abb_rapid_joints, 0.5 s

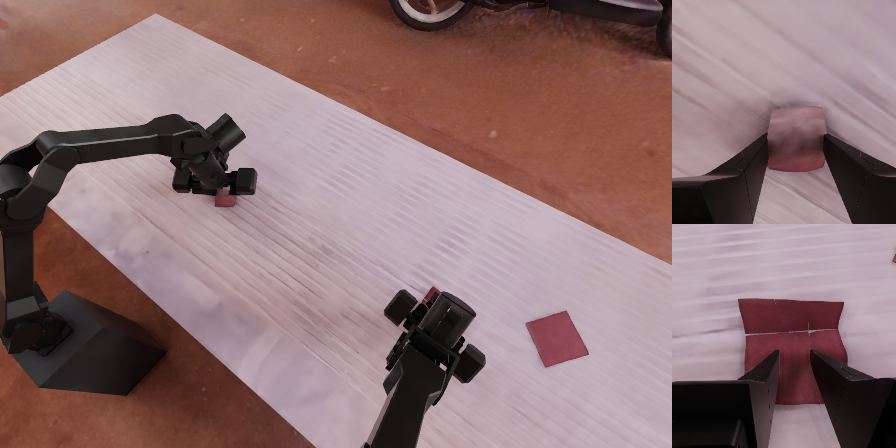R joints -1 113 64 -2 3 5, 480 -323 18, 63 -6 -78, -12 -99 -2, 28. L joints -8 128 99 -54 -8 -42, 456 261 18, 15 11 -98, 56 -83 -1, 42. Camera 228 -252 698, 41 30 -86, 59 -81 0
T_ROB_R: MoveAbsJ [-1.2,113.1,64.1,-1.9,2.7,4.8], vmax, fine, tool0;
T_ROB_R: g_MoveTo 28.2;
T_ROB_L: MoveAbsJ [-8.2,127.9,99.3,-53.8,-7.6,-41.6], vmax, fine, tool0;
T_ROB_L: g_MoveTo 42.2;

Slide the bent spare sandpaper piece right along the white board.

T_ROB_R: MoveAbsJ [-18.1,110.3,59.3,-0.5,-3.6,-3.2], vmax, fine, tool0;
T_ROB_R: g_MoveTo 27.8;
T_ROB_L: MoveAbsJ [-22.1,135.5,112.8,-61.1,-7.9,-48.2], vmax, fine, tool0;
T_ROB_L: g_MoveTo 37.4;
